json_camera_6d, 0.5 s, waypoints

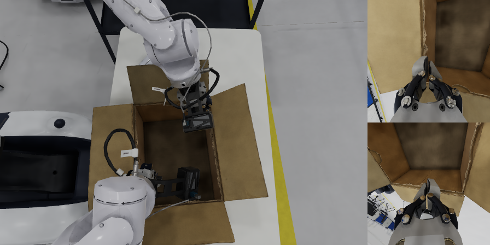R -82 132 601, 7 -5 100, -8 100 5, 0. L 53 -8 654, 32 67 67, -95 19 26, 0. Camera 813, 0 -33 -94
{"right": {"position": [-0.082, 0.132, 0.601], "rotation": [0.994, 0.086, -0.066, -0.082, 0.995, 0.051], "gripper": 0.000}, "left": {"position": [0.053, -0.008, 0.654], "rotation": [-0.047, 0.718, -0.694, -0.947, 0.190, 0.260], "gripper": 0.000}}

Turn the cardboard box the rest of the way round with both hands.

{"right": {"position": [-0.088, 0.127, 0.518], "rotation": [0.996, 0.030, -0.087, -0.018, 0.990, 0.141], "gripper": 0.080}, "left": {"position": [0.052, -0.056, 0.580], "rotation": [0.026, 0.705, -0.709, -0.932, 0.273, 0.238], "gripper": 0.079}}
